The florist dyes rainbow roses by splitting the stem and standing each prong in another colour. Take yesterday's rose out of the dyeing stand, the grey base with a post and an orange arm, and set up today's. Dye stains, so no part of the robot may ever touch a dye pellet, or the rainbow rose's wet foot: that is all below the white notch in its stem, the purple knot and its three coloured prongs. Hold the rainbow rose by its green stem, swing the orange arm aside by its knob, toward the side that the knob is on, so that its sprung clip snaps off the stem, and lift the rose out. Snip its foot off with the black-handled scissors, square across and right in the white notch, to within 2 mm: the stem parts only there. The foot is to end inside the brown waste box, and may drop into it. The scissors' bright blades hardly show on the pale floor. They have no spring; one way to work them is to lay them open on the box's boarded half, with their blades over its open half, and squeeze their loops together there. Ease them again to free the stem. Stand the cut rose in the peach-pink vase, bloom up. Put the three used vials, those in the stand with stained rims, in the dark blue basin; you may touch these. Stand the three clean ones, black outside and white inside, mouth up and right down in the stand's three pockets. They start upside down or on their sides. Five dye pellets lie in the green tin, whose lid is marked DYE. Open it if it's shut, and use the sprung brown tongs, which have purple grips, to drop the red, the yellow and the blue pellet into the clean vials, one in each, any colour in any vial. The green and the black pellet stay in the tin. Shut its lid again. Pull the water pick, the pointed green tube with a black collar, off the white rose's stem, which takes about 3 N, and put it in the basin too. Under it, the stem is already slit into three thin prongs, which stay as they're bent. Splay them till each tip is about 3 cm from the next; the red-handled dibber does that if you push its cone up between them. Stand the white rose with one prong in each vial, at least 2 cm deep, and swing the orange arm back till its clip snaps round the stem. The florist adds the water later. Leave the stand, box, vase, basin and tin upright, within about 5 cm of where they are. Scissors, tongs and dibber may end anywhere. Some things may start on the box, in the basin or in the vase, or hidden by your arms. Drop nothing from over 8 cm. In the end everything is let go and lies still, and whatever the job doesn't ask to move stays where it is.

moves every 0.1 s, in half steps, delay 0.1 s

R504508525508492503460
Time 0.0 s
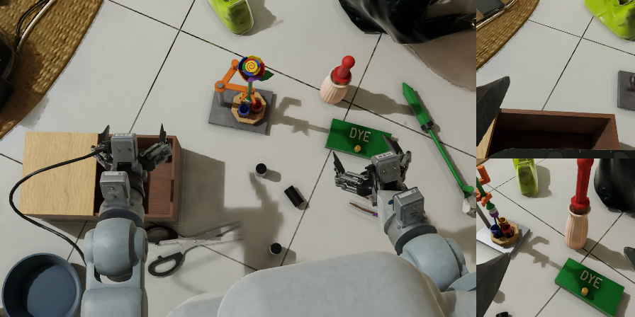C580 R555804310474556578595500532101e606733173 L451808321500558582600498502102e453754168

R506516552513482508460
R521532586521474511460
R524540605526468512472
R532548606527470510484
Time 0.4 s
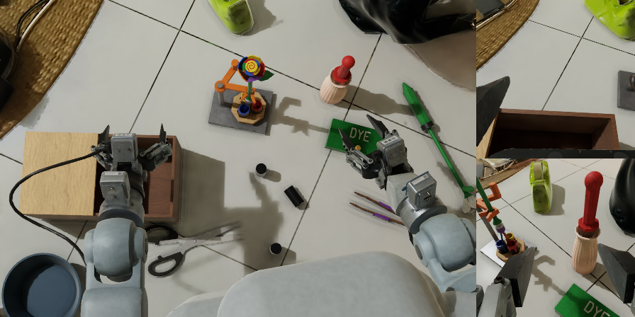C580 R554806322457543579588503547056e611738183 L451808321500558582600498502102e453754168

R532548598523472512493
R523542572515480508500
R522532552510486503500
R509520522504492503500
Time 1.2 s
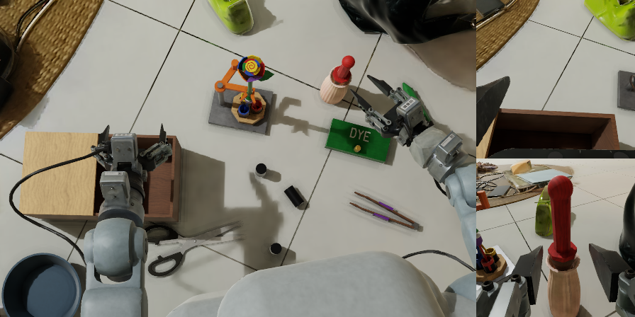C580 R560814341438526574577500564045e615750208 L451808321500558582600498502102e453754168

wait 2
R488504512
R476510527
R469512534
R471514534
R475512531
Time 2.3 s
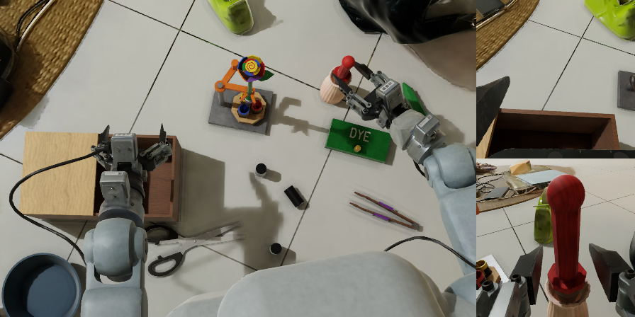C580 R551817351438525574577501564045e610756216 L451808321500558582600498502102e453754168

hold
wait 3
R500500500500502500460
R500500500500502500460
R500500500500500500468
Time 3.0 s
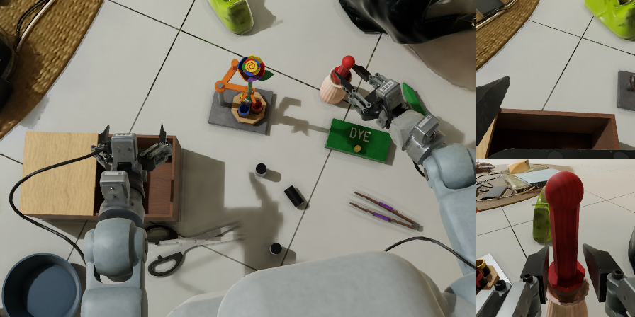C580 R551817351438526574577501564021e610756216 L451808321500558582600498502102e453754168

R500498500500500500480
R500498500500500500480
R500498500500500500480
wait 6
R500476500
R502452500
R502432502
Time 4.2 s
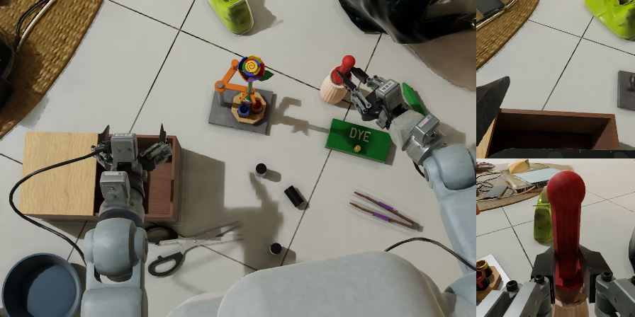C580 R551815350438526574577501564021e611755215 L451808321500558582600498502102e453754168

R500426502
R498412502
R498402502502498498490
R494428501504490488490
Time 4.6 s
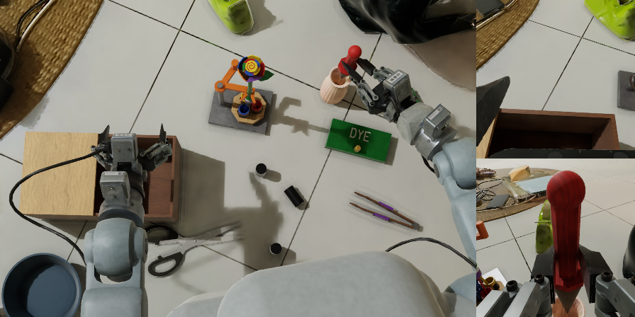C580 R552800350438527574577501564021e616751212 L451808321500558582600498502102e453754168

R492458499505482481490
R489484490505474470490
R484492487506468460490
R477496480507462455490
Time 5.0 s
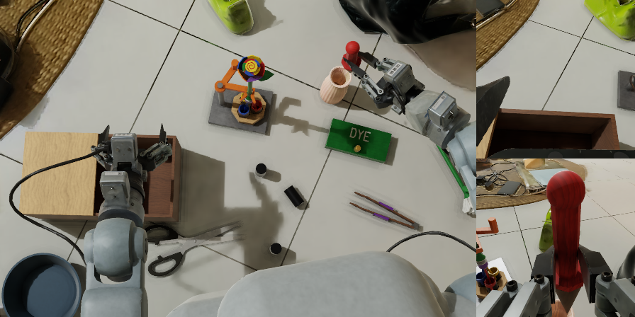C580 R550794348433539564563483576021e626744217 L451808321500558582600498502102e453754168

R471494477507460455490
R473494480506466460490
R476494482505472466490
R478496483504476472490
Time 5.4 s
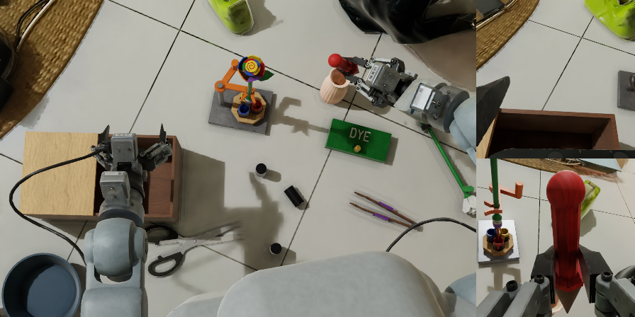C580 R545794344434556550537466587021e635737226 L451808321500558582600498502102e453754168

R480494485504478474490
R477496480505472466490
R473496478506466458490
R467492475507462455490
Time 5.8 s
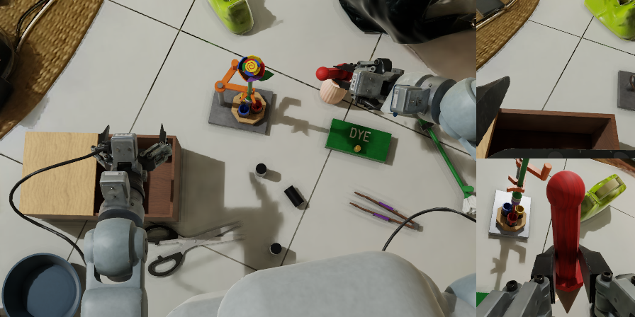C580 R541796338443572538506457590021e638732238 L451808321500558582600498502102e453754168

R466492473505460454490
R465492474507460455490
R467494477507460455490
R467494477504466462490
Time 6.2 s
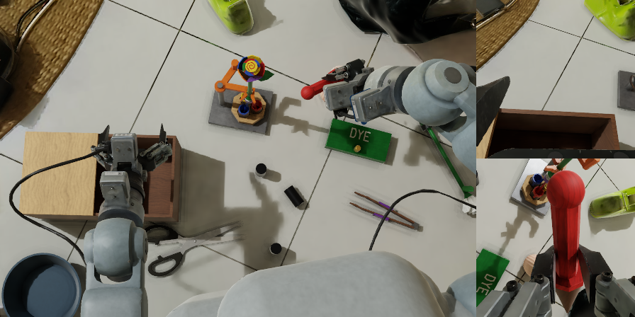C580 R537797332463589527465459584021e636730254 L451808321500558582600498502102e453754168

R472492482505472468490
R480496485504476472490
R480500487504478476490
R478514485505474468490
